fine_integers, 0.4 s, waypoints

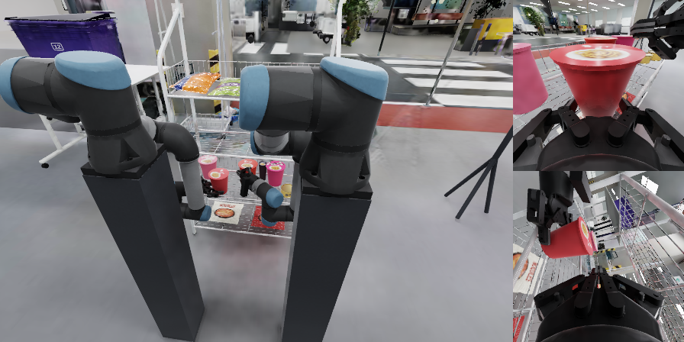R 538 87 -394, 71 70 -8, 24 -13 96, 1. L 538 211 -507, 63 -67 -41, -73 -68 0, 85. Camera -466 -144 323, 82 12 -57, 14 -99 0
53813,8680,-39387,10462,17950,18488,125,53804,21058,-50746,21322,-9241,13860,8456

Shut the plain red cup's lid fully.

53045,6229,-40425,13369,16230,19286,4125,53075,21857,-50253,21505,-8999,13976,8495
